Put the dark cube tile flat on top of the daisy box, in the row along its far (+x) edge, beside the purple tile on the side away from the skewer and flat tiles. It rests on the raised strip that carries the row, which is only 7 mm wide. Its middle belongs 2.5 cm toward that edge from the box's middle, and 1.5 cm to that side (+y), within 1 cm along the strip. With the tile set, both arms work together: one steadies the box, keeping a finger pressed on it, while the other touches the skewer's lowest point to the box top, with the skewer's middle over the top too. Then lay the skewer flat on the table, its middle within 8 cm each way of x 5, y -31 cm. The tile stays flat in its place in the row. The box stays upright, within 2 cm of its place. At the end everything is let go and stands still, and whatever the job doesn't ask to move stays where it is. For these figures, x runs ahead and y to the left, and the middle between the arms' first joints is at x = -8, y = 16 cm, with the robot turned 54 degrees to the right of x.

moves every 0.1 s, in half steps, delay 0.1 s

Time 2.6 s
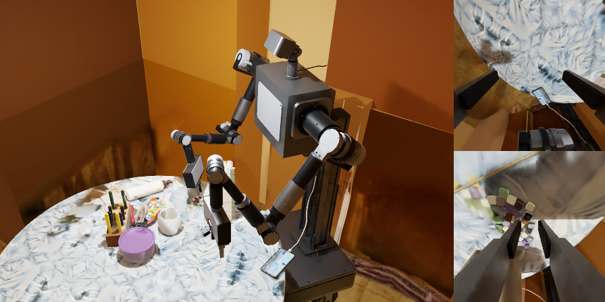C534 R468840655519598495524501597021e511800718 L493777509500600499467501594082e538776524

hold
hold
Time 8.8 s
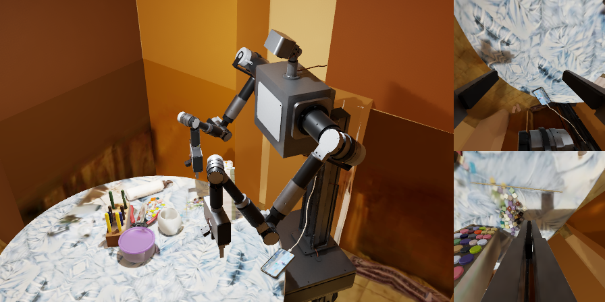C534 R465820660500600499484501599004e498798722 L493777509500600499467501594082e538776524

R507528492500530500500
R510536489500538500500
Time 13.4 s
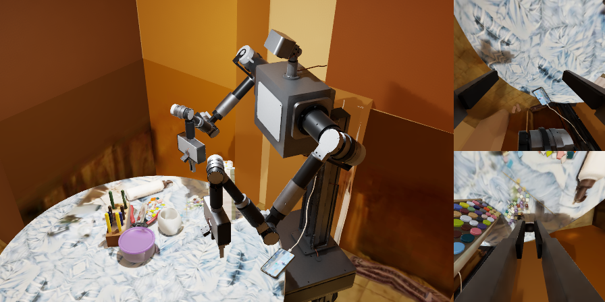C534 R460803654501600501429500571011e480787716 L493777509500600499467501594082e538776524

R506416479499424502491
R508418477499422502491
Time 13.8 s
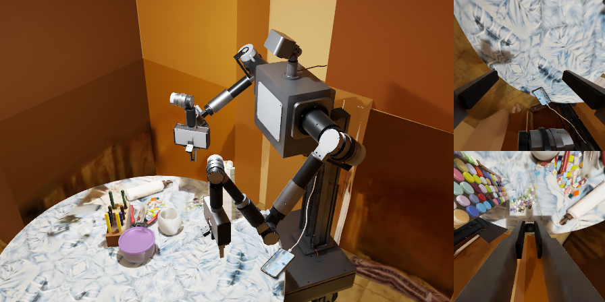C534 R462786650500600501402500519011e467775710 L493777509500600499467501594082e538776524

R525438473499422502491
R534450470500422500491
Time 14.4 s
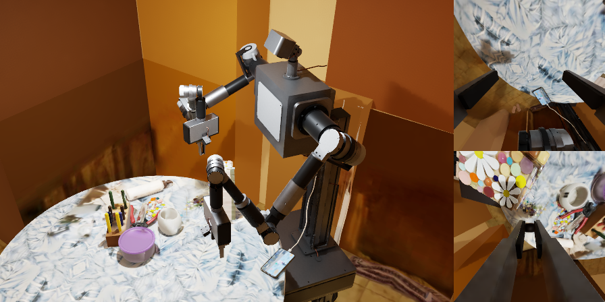C534 R476772639499600501429500429010e461761698 L493777509500600499467501594082e538776524

R570500460500422500491
R572502460500422500491
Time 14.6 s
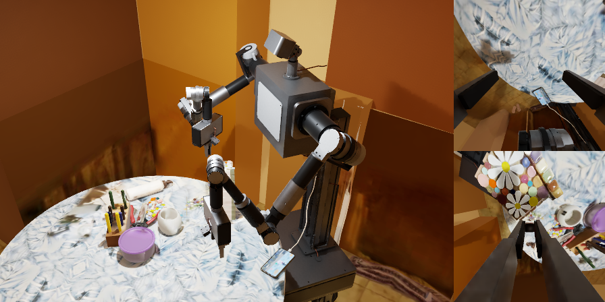C534 R481772636499600501447500415010e462760694 L493777509500600499467501594082e538776524

R572502460500422500491
R564508464500432500491e532500459
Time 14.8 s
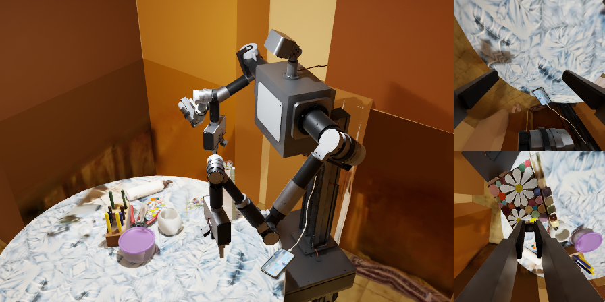C534 R491772631499600501482501402010e464758689 L493777509500600499467501594082e538776524

R559514466500444500491e540510461
R545520476500472500491
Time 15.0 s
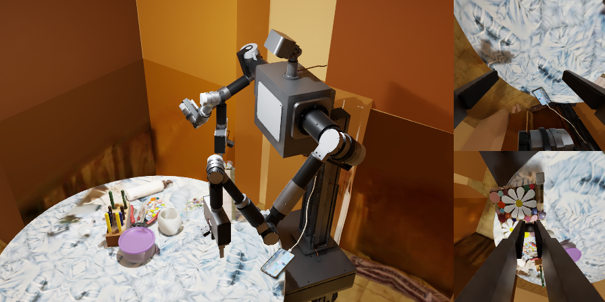C534 R495773628499600501499501400011e466758686 L493777509500600499467501594082e538776524

R526522488500494500491
R515518493
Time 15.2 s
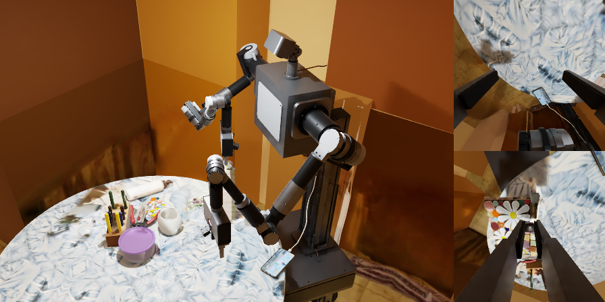C534 R500775626499600501506501400011e469759684 L493777509500600499467501594082e538776524

R510512495e526522493
R505506498e524518494
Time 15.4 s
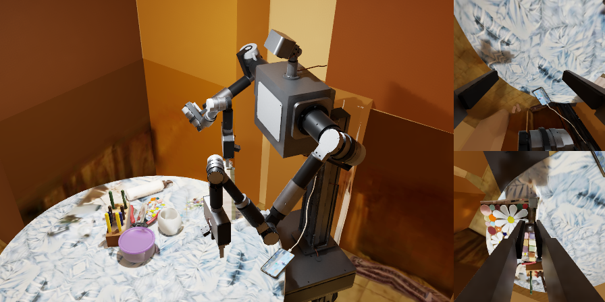C534 R501777625499600501506501400011e470760684 L493777509500600499467501594082e538776524

R505502498
hold
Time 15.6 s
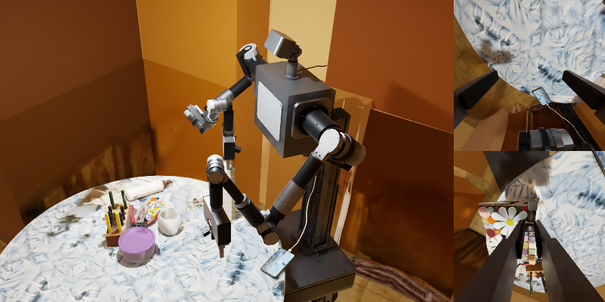C534 R501777625499600501506501400011e473762683 L493777509500600499467501594082e538776524

hold
R494504500
R486508497
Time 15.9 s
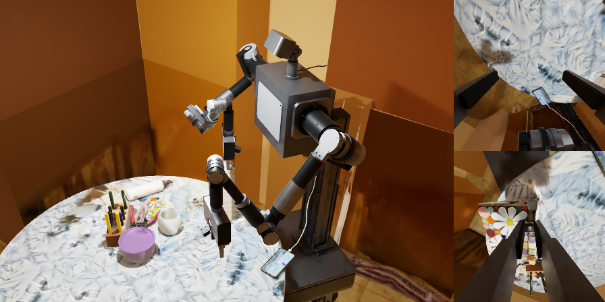C534 R501777625499600501506501400011e473762684 L493777509500600499467501594082e538776524

R486512497
R490512498e509514503
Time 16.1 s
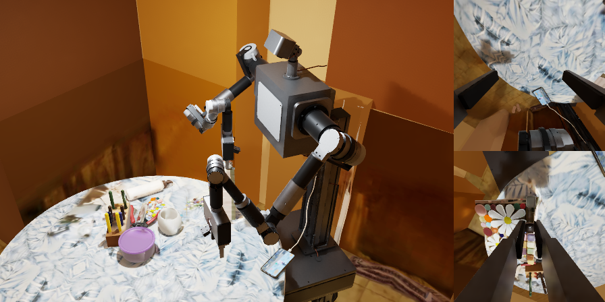C534 R500779624499600500506500400011e472763684 L493777509500600499467501594082e538776524

R494510498e515516501
R500508500
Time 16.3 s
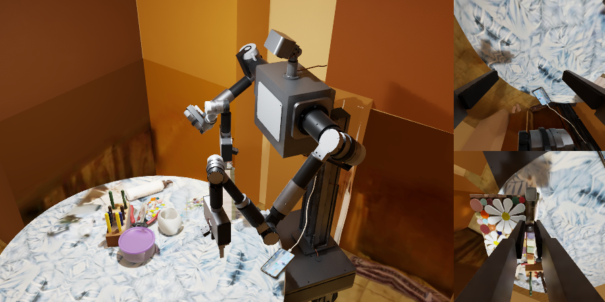C534 R498780624498600501506501400011e473763685 L493777509500600499467501594082e538776524

R502506501
R500504500
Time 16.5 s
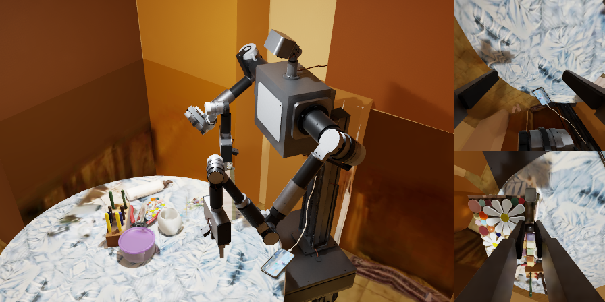C534 R499780624499600501506501400011e473764685 L493777509500600499467501594082e538776524

hold
Re510506497
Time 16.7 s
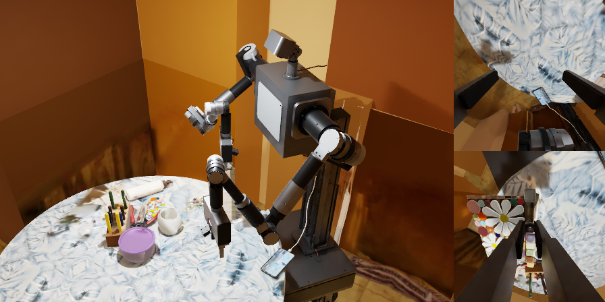C534 R499780624499600501506501400011e474765685 L493777509500600499467501594082e538776524

Re510506497
hold
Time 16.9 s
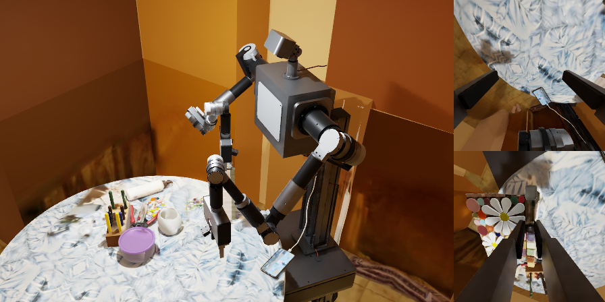C534 R498781624499600501506501400011e474765685 L493777509500600499467501594082e538776524

hold
hold
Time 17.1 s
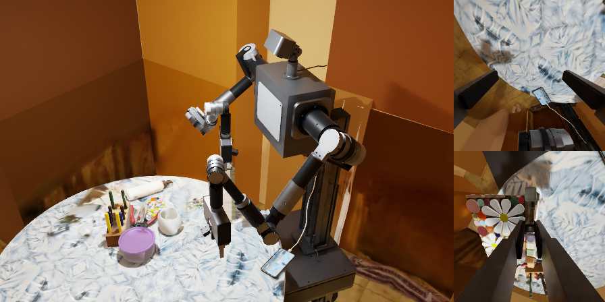C534 R498781624499600501506501400011e474765685 L493777509500600499467501594082e538776524

hold
R500500500500500500514
R500500500500500500512
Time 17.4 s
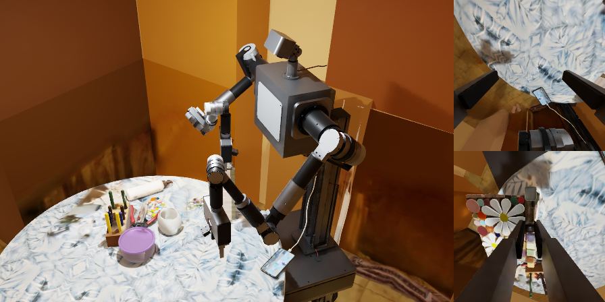C534 R498781624499600501506501400015e474765685 L493777509500600499467501594082e538776524

hold
hold
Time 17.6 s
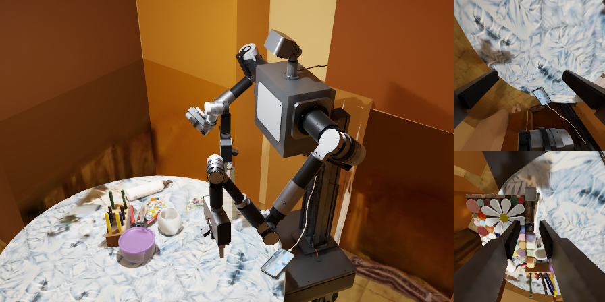C534 R498781624499600501506501400023e474765685 L493777509500600499467501594082e538776524

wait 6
R500490500
R500480500
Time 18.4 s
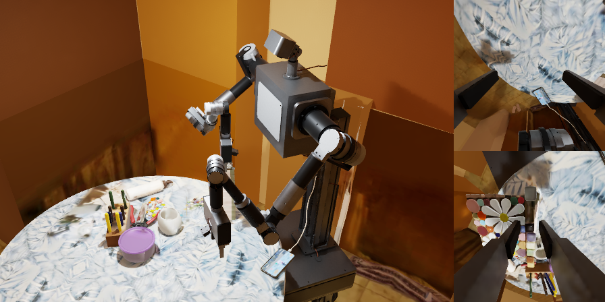C534 R498780624499600501506501400023e475765685 L493777509500600499467501594082e538776524

R476466508
R451454516
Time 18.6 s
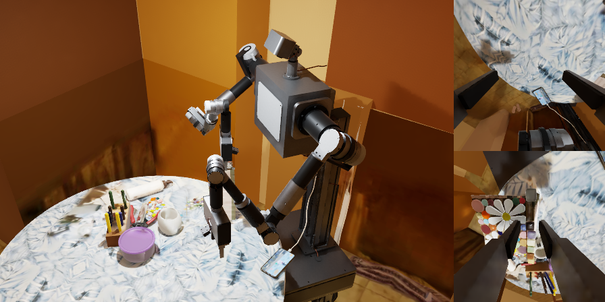C534 R498778625499600501506501400023e474764684 L493777509500600499467501594082e538776524

R445470522499516502500
R450490526499532502500
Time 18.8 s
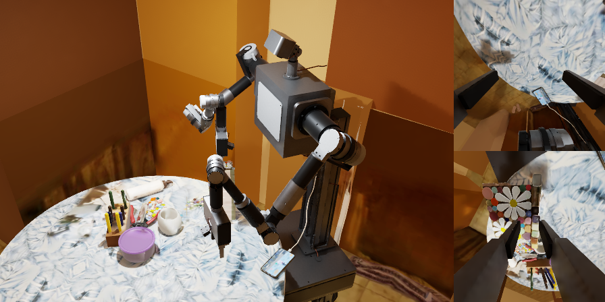C534 R493773627499600501504501400023e471762685 L493777509500600499467501594082e538776524

R451500529500538500500
R450502531500538500500
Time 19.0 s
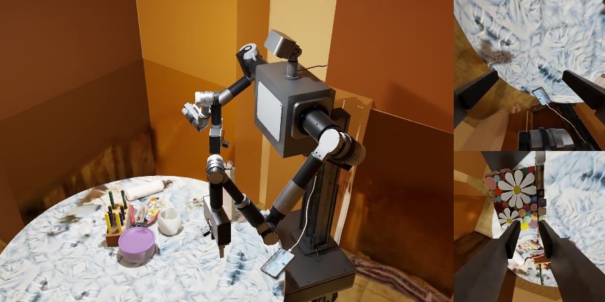C534 R486773630499600501487501401023e469762688 L493777509500600499467501594082e538776524

R452504533500538500500
R452504533500538500500
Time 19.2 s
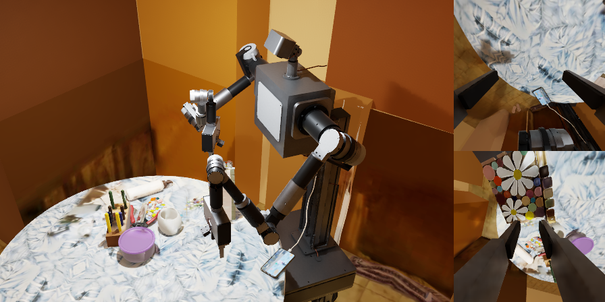C534 R481773634498600501473500404023e468763691 L493777509500600499467501594082e538776524

R450504533500536500500
R450504533500536500500
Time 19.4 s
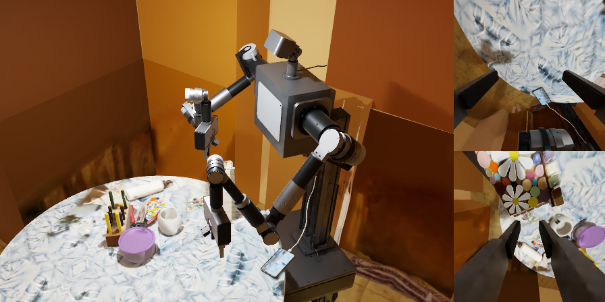C534 R477773636499600501464500407023e467764693 L493777509500600499467501594082e538776524

R452506532500538500500
R452506532500538500500
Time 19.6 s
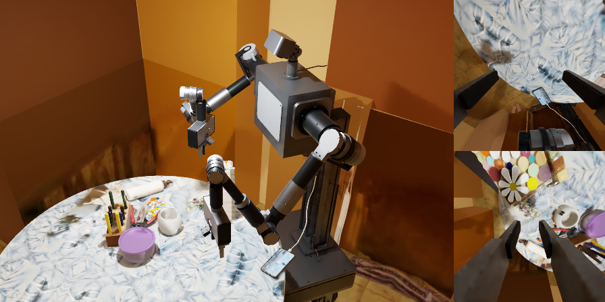C534 R472774640499600501451500413023e465765697 L493777509500600499467501594082e538776524

R455508530500538500500
R457512529500538500500
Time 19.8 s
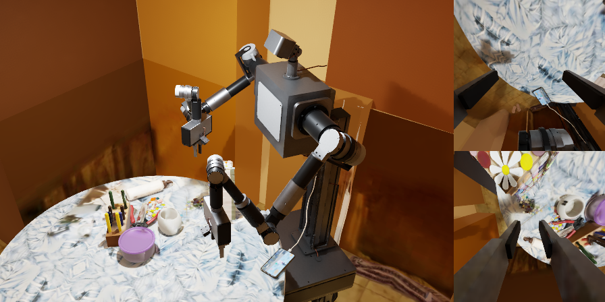C534 R467774643499600501439500421023e465767700 L493777509500600499467501594082e538776524

R462516529500536500500
R465520526498536499500
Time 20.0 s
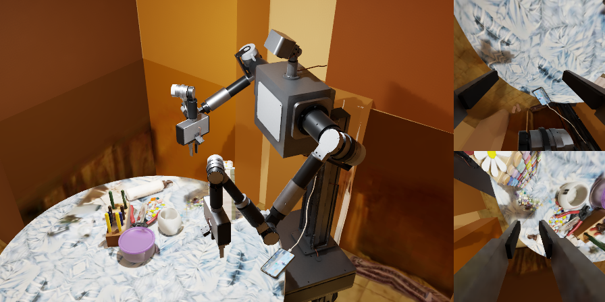C534 R461776647499600501426500433023e464769703 L493777509500600499467501594082e538776524

R465530526498536499500
R466538528501536498500
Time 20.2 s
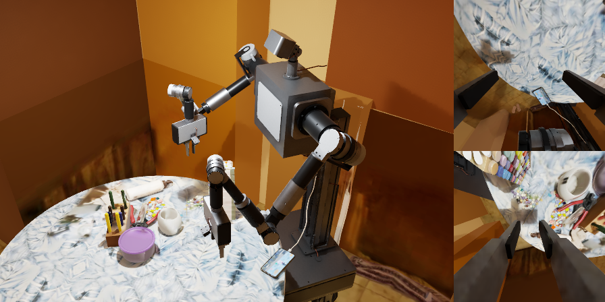C534 R458779649499600500418499443023e465771707 L493777509500600499467501594082e538776524

R470566530503532499500
R473592528500530500500
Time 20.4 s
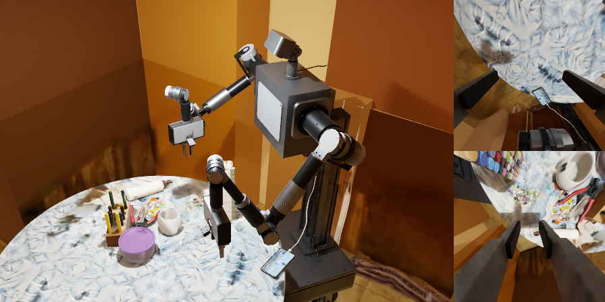C534 R455783651499600500413499451023e466774710 L493777509500600499467501594082e538776524

R486616527501530498500
R498628523503530499500
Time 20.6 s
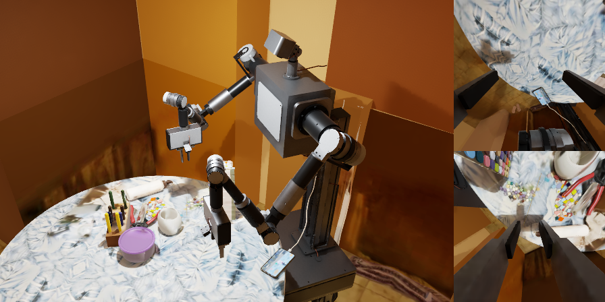C534 R452793654499600500408499462023e469779716 L493777509500600499467501594082e538776524

R501630520503528499500
R503630520501528498500
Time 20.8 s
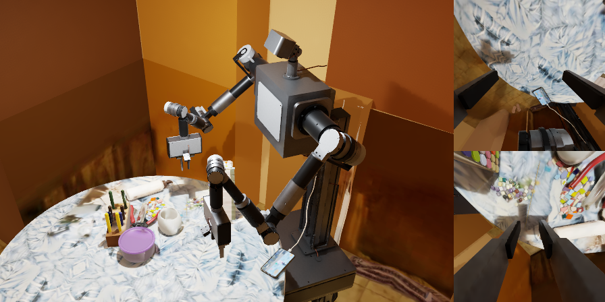C534 R452807655499600500404499472023e475785722 L493777509500600499467501594082e538776524

R503628520501528498500
R504626518503528499500
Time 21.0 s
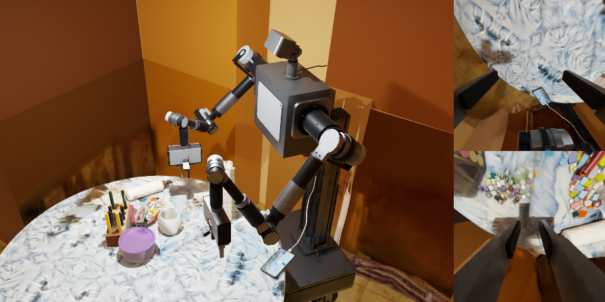C534 R451820657499600500402499482023e482791727 L493777509500600499467501594082e538776524

R504594512503516499500
R505564508
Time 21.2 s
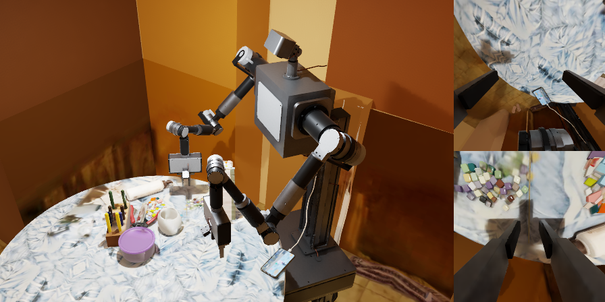C534 R452835659500600501400500492023e487794731 L493777509500600499467501594082e538776524

R501542503
R501532503
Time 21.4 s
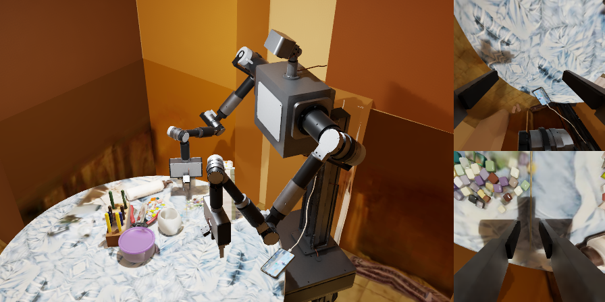C534 R452839659500600501400500492023e489796733 L493777509500600499467501594082e538776524

R500522500
R501514503
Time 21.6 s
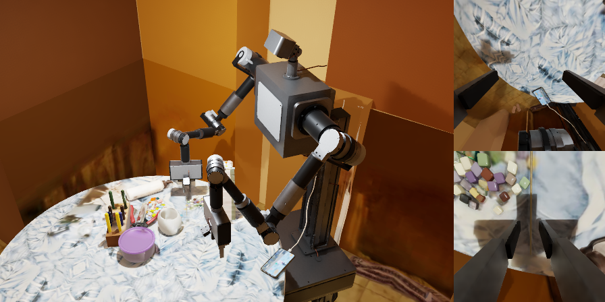C534 R452841659500600501400500492023e490796733 L493777509500600499467501594082e538776524

R499506502
hold
